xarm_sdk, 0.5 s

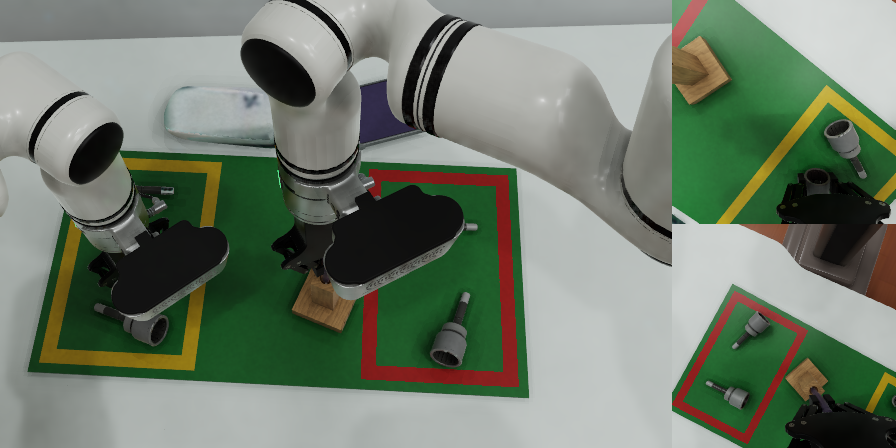R 368 -17 109, 0 0 -100, -38 93 0, 10. L 410 171 23, 9 5 -99, -53 85 0, 30. Camera 100 -4 763, 42 -4 -91, -9 -100 0
right.set_servo_cartesian([367.8, -17.0, 108.9, -179.9, 0.2, -157.7])
right.set_gripper_position(142)
left.set_servo_cartesian([410.5, 171.1, 22.6, -180.0, 6.0, -148.3])
left.set_gripper_position(413)

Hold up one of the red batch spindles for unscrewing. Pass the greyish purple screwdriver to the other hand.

right.set_servo_cartesian([367.3, -17.4, 106.2, -179.8, 0.0, -158.2])
right.set_gripper_position(411)
left.set_servo_cartesian([408.8, 171.0, 21.5, -180.0, 5.7, -148.1])
left.set_gripper_position(637)
